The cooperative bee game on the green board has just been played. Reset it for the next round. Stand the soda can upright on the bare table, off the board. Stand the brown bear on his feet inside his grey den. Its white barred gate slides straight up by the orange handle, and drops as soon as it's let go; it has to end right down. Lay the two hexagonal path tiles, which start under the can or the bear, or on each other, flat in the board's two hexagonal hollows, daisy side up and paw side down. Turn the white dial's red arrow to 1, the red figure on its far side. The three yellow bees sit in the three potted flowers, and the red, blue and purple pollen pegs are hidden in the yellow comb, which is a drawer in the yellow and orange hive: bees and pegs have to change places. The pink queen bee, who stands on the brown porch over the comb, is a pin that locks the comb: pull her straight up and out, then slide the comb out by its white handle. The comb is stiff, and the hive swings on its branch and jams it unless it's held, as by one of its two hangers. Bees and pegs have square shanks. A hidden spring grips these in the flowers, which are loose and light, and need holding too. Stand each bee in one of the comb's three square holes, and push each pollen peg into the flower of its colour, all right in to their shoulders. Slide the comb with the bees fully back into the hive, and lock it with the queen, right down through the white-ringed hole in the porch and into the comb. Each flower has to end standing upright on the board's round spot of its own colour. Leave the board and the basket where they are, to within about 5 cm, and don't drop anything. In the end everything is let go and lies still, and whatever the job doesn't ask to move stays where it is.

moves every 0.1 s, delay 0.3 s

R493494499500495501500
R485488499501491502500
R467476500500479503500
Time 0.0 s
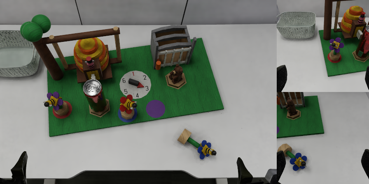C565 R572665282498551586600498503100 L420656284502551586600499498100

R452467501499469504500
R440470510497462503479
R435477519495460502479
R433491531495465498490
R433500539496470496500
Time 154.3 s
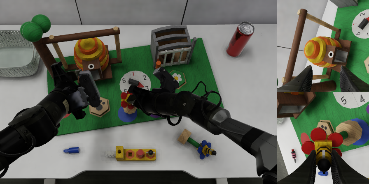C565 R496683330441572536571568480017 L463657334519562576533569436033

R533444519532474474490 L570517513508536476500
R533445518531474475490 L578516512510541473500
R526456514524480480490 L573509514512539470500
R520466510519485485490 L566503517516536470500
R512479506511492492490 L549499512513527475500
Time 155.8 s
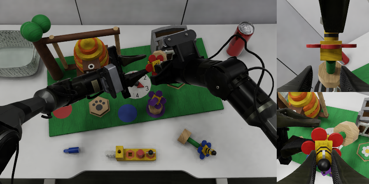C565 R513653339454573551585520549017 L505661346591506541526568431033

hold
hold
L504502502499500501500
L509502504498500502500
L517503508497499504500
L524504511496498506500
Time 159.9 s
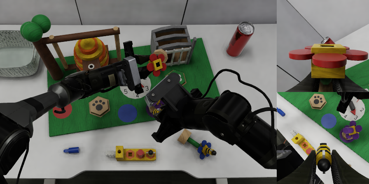C565 R508657302461588527559502581017 L514663350590516542522566428015

R471579490496470475490
R478578496497473478490
R483576500498476480490
R489561501499482486490
R494546501499487490490
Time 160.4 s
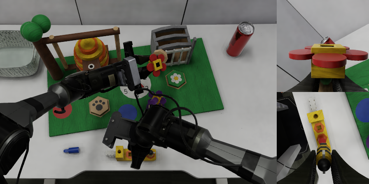C565 R495687295488599505517497598017 L514663350590516541522565428015

R497526499499493494490
R498514498499496497490
R499507498
R500506497
R501506497
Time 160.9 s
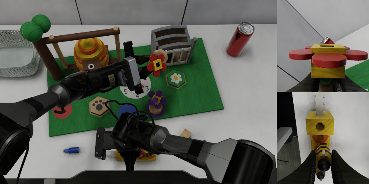C565 R492704296501600503500497600017 L514663350590516541522565428015

R501506497
R501505497
R501504498
R501502499
R501502499
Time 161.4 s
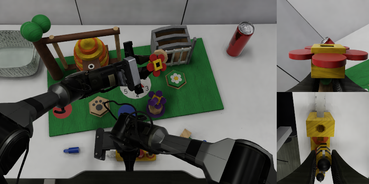C565 R492704296501600502499498600017 L514663350590516541522565428015

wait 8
R500501500
R500503499
R500506499
R500509498
R499508499
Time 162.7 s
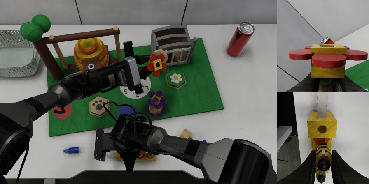C565 R492705295501600502498498600017 L514663350590516541522565428015

R499507499
R500504500
R500501500
hold
hold
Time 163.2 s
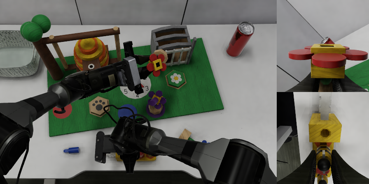C565 R492708295502600502497498600017 L514663350590516541522566428015

hold
R500501500
hold
R500504500
R500506500
R500508500
R500509500
R499508501
R499508501
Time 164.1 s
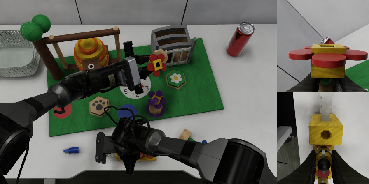C565 R492710295501600502497498600017 L514663350590516541522566428015

R500508501
R500507500
R500505500
R500504501
R500503501
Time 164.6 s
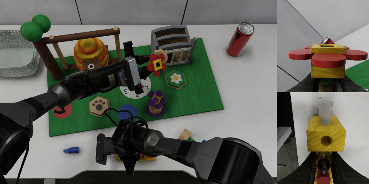C565 R492713294501600502497498600017 L514663350590516541522566428015

R500502500
hold
hold
hold
R500502501
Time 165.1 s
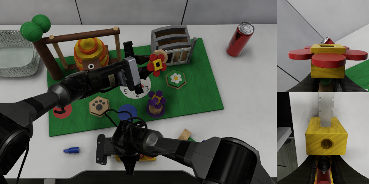C565 R492714294501600502498498600017 L514663350590516541522566428015

R500503501
R500504500
R500505500
R500505501
R500500500
hold
hold
hold
R500501500500500500514
R500501500500500500511
R500501500500500500507
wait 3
R501496500
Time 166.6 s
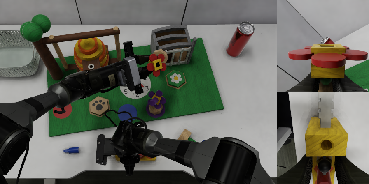C565 R492715294501600502498498600028 L514663350590516541522566428015

R500492500
R501483500
R501474501
R509469501500501501500
R516470502499502501500
R520478502499503501500
R524487501498504501500
R518494499498502500500
R509496499
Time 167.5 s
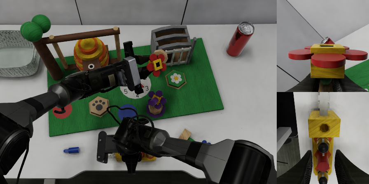C565 R495706295500600503500497600028 L514663350590516541522566428015

R503496499
R501496499
R501496499
R501496499
R500497499
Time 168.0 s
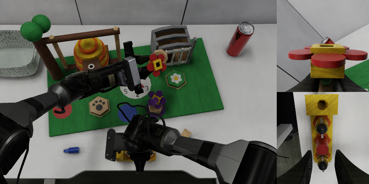C565 R499705295501600502501498600028 L514663350590516541522566428015

R501498500
hold
hold
hold
hold
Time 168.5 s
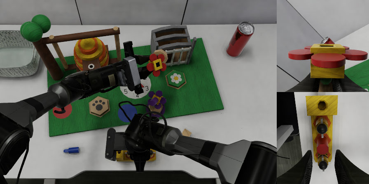C565 R499704295499600502501498600028 L514663350590516541522566428015

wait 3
R499504500
R500509500
R500519500
R500528500
R498528501
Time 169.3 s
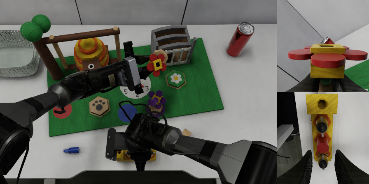C565 R500704295500600501501499600028 L514663350590516541522566428015

R498523501
R497514502
R497509502
R498506502
R498505502
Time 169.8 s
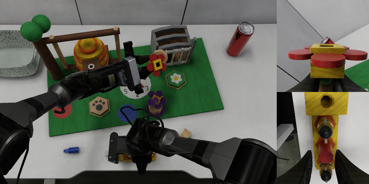C565 R501712294501600500501499600028 L514663350590516541522566428015

R498505501
R498504501
R499503501
R499502501
R500501500500500500472
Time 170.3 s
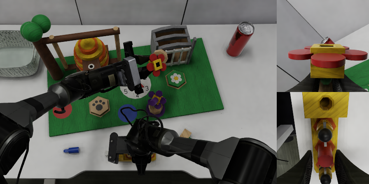C565 R500713294500600501501499600028 L514663350590516541522566428015

R500500500500500500472
R500500500500500500483
R500500500500500500483
R500500500500500500484
R500498500
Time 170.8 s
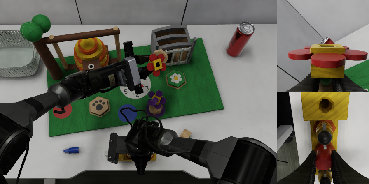C565 R500714294500600501501499600017 L514663350590516541522566428015

R500495500
R500488500
R500482500
R499473500
R499468501
R498456501501500504490
R498446501502500508490
R500431500504501514490
R503420499505501518490
R510415499505503521490
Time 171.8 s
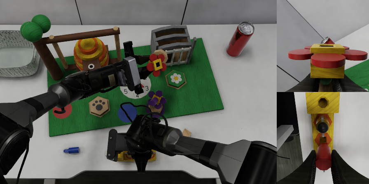C565 R500701295497600502502498600017 L514663350590516541522566428015

R516414500505504522490
R523420508505511522490
R528426515504516522490
R528441532501527522490
R526454545498534522490
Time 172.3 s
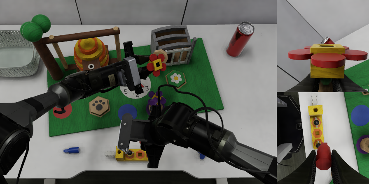C565 R504669296470595512511491599017 L514663350590516541522566428015

R520468557495540523490
R514475565494543524490
R508476566495542526490
R505476565495540527490
R503477550497531523490
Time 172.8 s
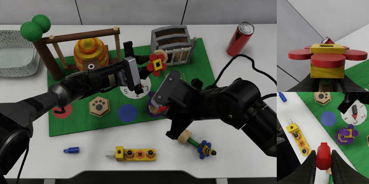C565 R516653314455584529558502582017 L514663350590516541522566428015

R502478537499523518490
R500483521501513511490
R498487511502506506490
R498490505502502503490
R498491503502501502490
